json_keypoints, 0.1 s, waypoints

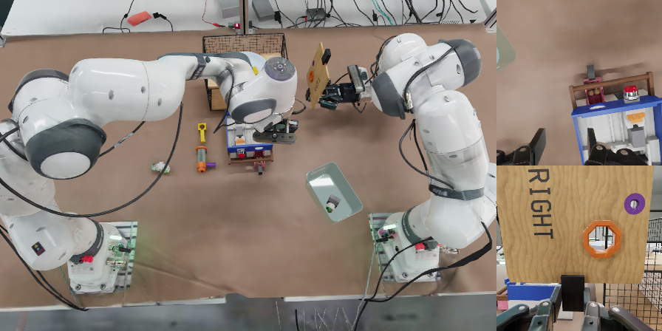R 500 -237 137, -3 100 0, 100 3 0, 27. L 303 -81 195, 6 -5 -100, 13 99 -4, 45. Camera -185 17 1055, 40 -1 -91, -4 -100 -1
{"right": {"points": [503.0, -357.0, 136.7, 476.3, -237.7, 137.3, 522.9, -236.4, 137.3]}, "left": {"points": [295.5, -75.3, 314.5, 307.3, -48.5, 193.7, 299.0, -113.1, 196.1]}}

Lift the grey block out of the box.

{"right": {"points": [502.7, -357.1, 137.3, 489.6, -237.4, 137.2, 509.6, -236.9, 137.2]}, "left": {"points": [320.4, -37.0, 316.8, 325.1, -7.4, 196.1, 323.4, -72.2, 197.6]}}
